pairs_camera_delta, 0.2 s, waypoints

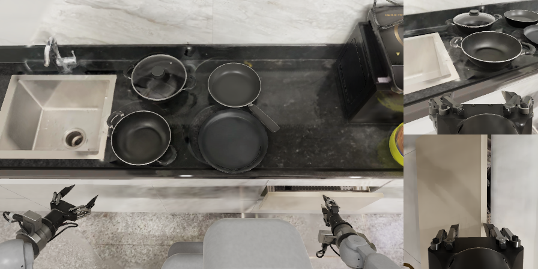R 497 273 1299, 1 -36 93, -2 -93 -36, 45. L -384 186 1049, 33 -44 84, 92 34 -19, 88. Camera 1555, -2 -43 -90

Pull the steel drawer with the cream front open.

R: position x=+0 y=+23 z=+6 rotation rx=-3.0 ry=-0.2 rz=+0.5 grip=-3
